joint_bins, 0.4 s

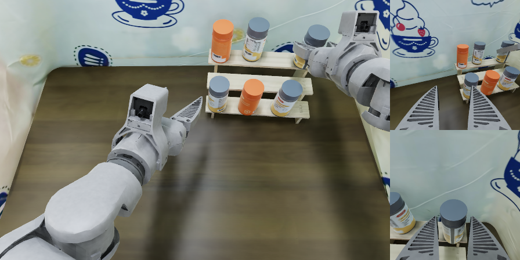R joints -62 4 -2 -110 -1 -63 -6, 693 -211 188, 82 -4 -57, -5 -100 1, 75. L joints 89 20 7 -141 -23 58 8, 528 118 207, 82 -26 -50, -31 -95 0, 72. Camera 227 78 663, 44 2 -90, 0 -100 -2

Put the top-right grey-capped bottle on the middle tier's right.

128 128 128 127 128 128 127 88 128 128 128 128 128 128 128 154
